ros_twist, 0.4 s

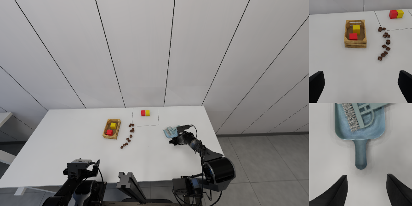R 271 -256 105, 36 5 -93, 14 -99 0, 52. L 102 292 254, 84 -7 -54, -9 -100 -2, 100. Camera -119 -59 967, 67 -3 -74, -4 -100 0

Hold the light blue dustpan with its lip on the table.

right_twist: {linear: {x: 0.008, y: 0.009, z: -0.034}, angular: {x: -0.01, y: 0.06, z: 0.01}}
right_gripper: {position: 0.052}
left_twist: {linear: {x: 0.000, y: 0.000, z: 0.000}, angular: {x: 0.00, y: 0.00, z: 0.00}}
left_gripper: {position: 0.100}
